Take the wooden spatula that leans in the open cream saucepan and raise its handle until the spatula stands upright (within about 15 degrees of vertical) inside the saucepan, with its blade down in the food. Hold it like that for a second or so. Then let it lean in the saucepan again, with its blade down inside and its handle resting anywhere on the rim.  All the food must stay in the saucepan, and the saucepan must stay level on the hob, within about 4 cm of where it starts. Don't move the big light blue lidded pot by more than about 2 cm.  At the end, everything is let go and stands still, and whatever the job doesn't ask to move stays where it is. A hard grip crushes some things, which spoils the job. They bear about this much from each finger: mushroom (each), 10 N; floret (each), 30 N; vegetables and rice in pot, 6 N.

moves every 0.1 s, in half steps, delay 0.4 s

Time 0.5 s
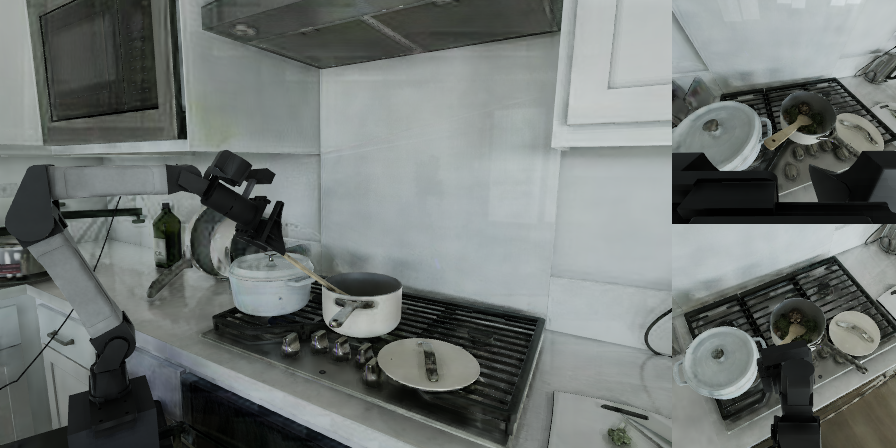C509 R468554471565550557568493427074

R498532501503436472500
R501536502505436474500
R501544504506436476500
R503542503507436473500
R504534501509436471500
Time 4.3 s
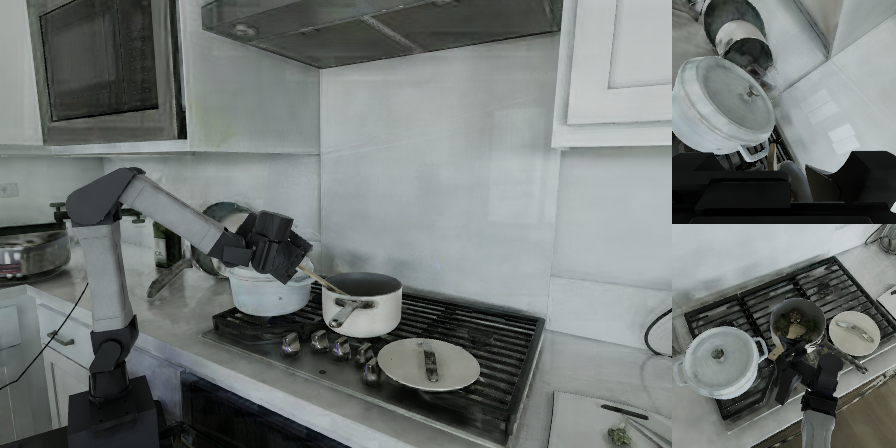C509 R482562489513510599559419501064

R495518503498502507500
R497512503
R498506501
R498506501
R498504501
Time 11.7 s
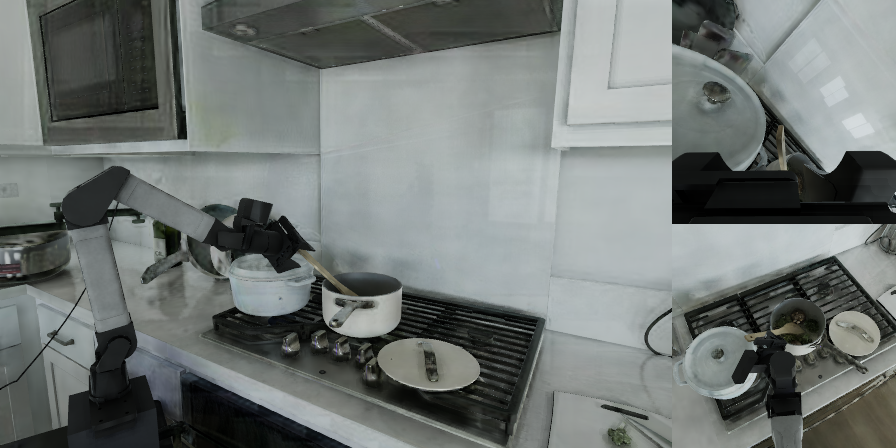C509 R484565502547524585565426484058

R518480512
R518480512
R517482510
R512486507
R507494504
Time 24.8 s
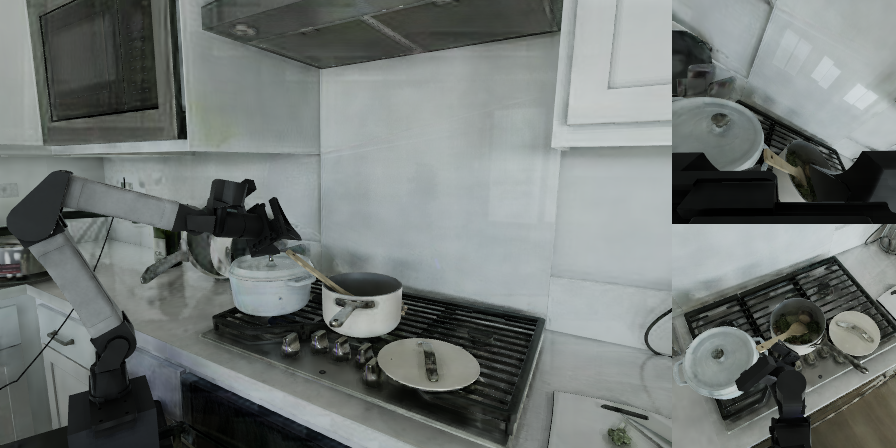C509 R473553488557519580575449458074

hold
hold
hold
hold
hold
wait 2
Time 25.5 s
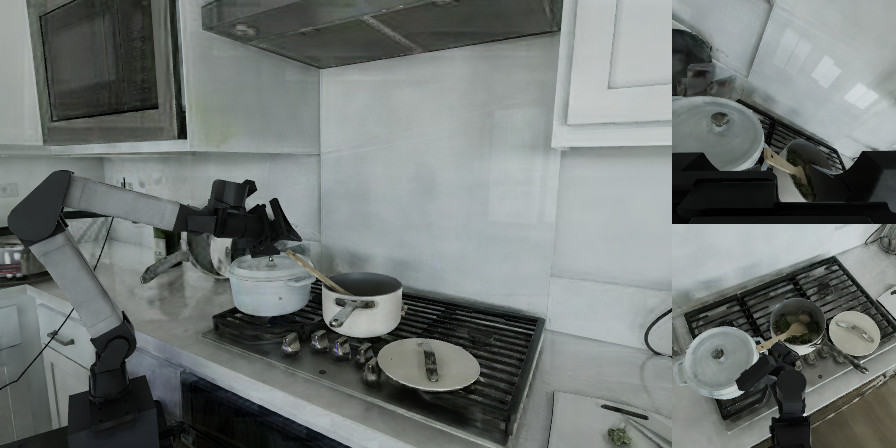C509 R474554488557520580576449459074

hold
hold
hold
hold
hold
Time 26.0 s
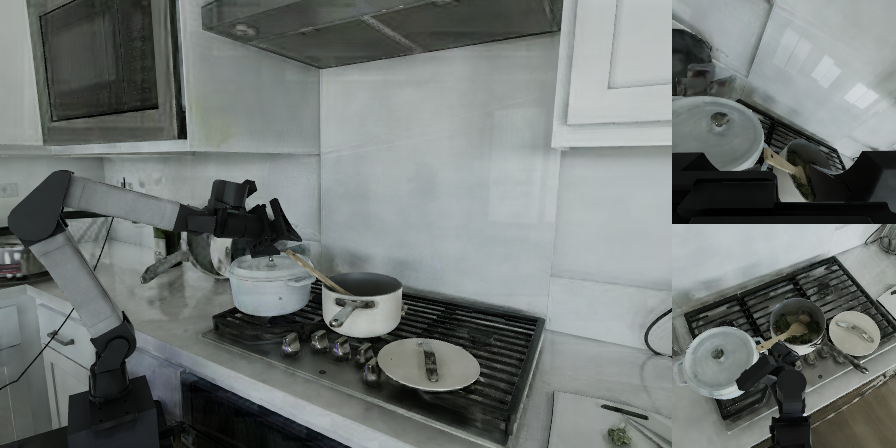C509 R474554488557520580576450459074

hold
hold
hold
hold
hold
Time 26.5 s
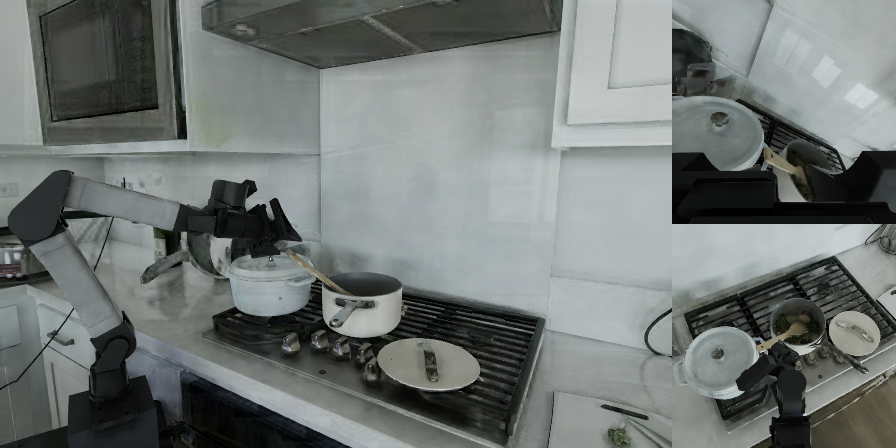C509 R474554488557520580576449459074

done
